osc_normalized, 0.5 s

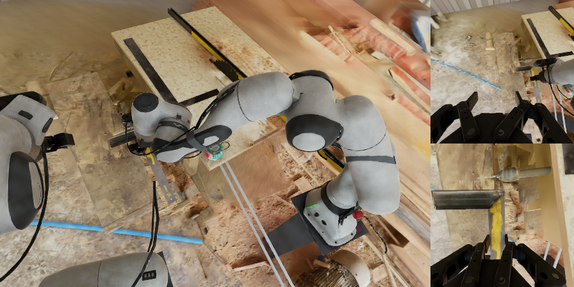R 446 198 65, 13 4 -99, 12 -99 -3, 36. L 344 449 397, 47 1 -88, -1 -100 -1, 88. Camera -75 253 992, 43 -30 -85, -39 -91 12

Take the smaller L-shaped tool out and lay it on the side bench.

[-0.041, 0.145, -0.302, 0.003, 0.001, 0.005, 1.00, 0.000, 0.000, 0.000, 0.000, 0.000, 0.000, -1.00]
